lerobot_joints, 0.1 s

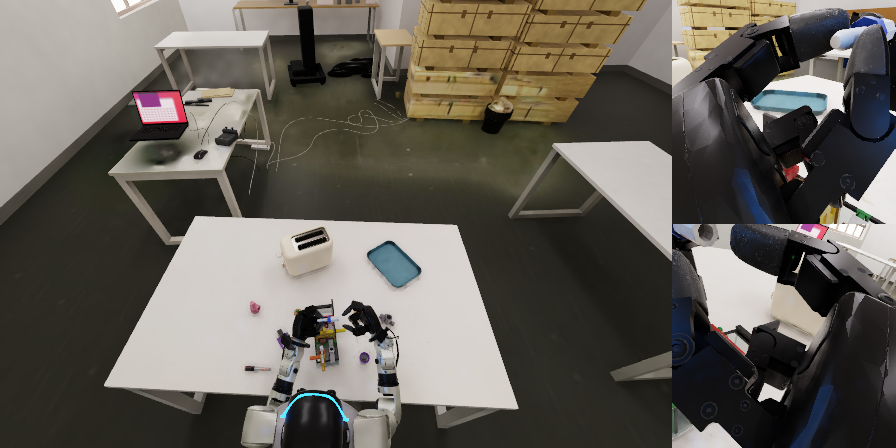R joints -10 -22 -1 -6 31 9 28, 295 -66 217, -20 97 16, 90 12 41, 26, tips 5 68 131, 3 102 127, -40 44 61. L joints -2 -2 -13 -9 -26 -3 -5, 290 3 219, -7 -84 54, -94 -12 -32, 8, tips -1 -80 128, 0 -91 130, -41 -42 56. Camera -64 -54 1088, 67 3 -74, 4 -100 0
{"right_j1.pos": -9.9, "right_j2.pos": -21.9, "right_j3.pos": -0.7, "right_j4.pos": -5.5, "right_j5.pos": 30.5, "right_j6.pos": 8.7, "right_j7.pos": 28.2, "right_grip.pos": 28, "right_thumb_x.pos": 4.7, "right_thumb_y.pos": 67.5, "right_thumb_z.pos": 130.9, "right_index_x.pos": 3.1, "right_index_y.pos": 102.3, "right_index_z.pos": 126.6, "right_middle_x.pos": -40.1, "right_middle_y.pos": 44.5, "right_middle_z.pos": 60.9, "left_j1.pos": -1.8, "left_j2.pos": -2.0, "left_j3.pos": -13.0, "left_j4.pos": -8.6, "left_j5.pos": -26.1, "left_j6.pos": -3.2, "left_j7.pos": -4.6, "left_grip.pos": 8, "left_thumb_x.pos": -0.8, "left_thumb_y.pos": -79.9, "left_thumb_z.pos": 127.7, "left_index_x.pos": -0.3, "left_index_y.pos": -91.2, "left_index_z.pos": 129.7, "left_middle_x.pos": -40.8, "left_middle_y.pos": -41.9, "left_middle_z.pos": 55.8}

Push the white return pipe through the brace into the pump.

{"right_j1.pos": -10.6, "right_j2.pos": -22.2, "right_j3.pos": -0.9, "right_j4.pos": -5.2, "right_j5.pos": 31.2, "right_j6.pos": 9.0, "right_j7.pos": 28.5, "right_grip.pos": 35, "right_thumb_x.pos": 4.8, "right_thumb_y.pos": 67.7, "right_thumb_z.pos": 130.8, "right_index_x.pos": 3.2, "right_index_y.pos": 102.1, "right_index_z.pos": 126.6, "right_middle_x.pos": -40.1, "right_middle_y.pos": 44.5, "right_middle_z.pos": 60.9, "left_j1.pos": -1.5, "left_j2.pos": -2.1, "left_j3.pos": -13.8, "left_j4.pos": -9.0, "left_j5.pos": -25.6, "left_j6.pos": -3.2, "left_j7.pos": -4.5, "left_grip.pos": 0, "left_thumb_x.pos": -0.8, "left_thumb_y.pos": -79.7, "left_thumb_z.pos": 127.8, "left_index_x.pos": -0.3, "left_index_y.pos": -91.4, "left_index_z.pos": 129.8, "left_middle_x.pos": -40.8, "left_middle_y.pos": -41.9, "left_middle_z.pos": 55.8}
